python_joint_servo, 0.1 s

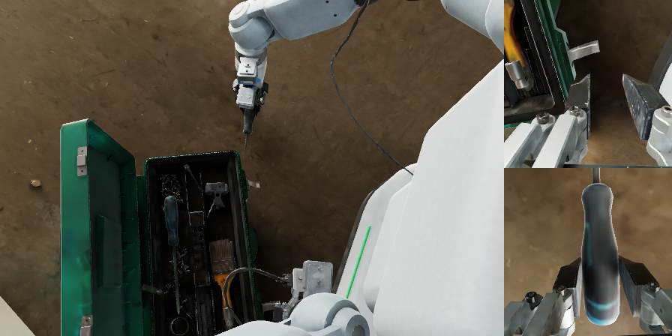R joints -25 47 -43 56 -9 9 -55, 405 -310 41, -8 24 -97, 97 25 -2, 31. L joints -29 -69 127 -138 -103 17 -53, 139 142 232, 10 -2 -100, -95 -29 -8, 27. Camera 218 146 1100, 11 -28 -95, -93 -37 0
right.servo_j([-0.428, 0.816, -0.749, 0.981, -0.157, 0.156, -0.958])
right.gripper.move(0.031)
left.servo_j([-0.503, -1.206, 2.217, -2.411, -1.804, 0.292, -0.931])
left.gripper.move(0.027)

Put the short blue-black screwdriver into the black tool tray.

right.servo_j([-0.394, 0.712, -0.729, 1.168, -0.135, 0.116, -1.029])
right.gripper.move(0.000)
left.gripper.move(0.028)
